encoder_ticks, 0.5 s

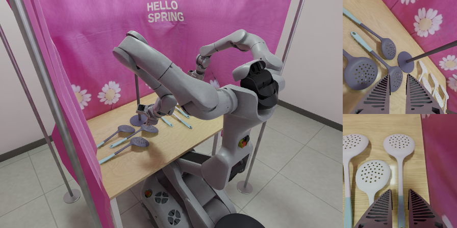R joints 30 -37 -152 -68 143 -45 -12, 613 -362 62, 23 -3 -97, -1 -100 3, 43. L joints -52 29 162 -155 139 -58 -25, 487 155 156, 71 -15 -69, 45 -66 60, 42. Camera -391 696 897, 63 -53 -57, -64 -77 0
2389,1627,323,1271,3676,1533,1908,43,1453,2375,3888,279,3625,1390,1766,42

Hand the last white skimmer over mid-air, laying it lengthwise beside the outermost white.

2411,1740,377,1331,3767,1426,1765,44,1453,2375,3888,279,3625,1390,1766,44
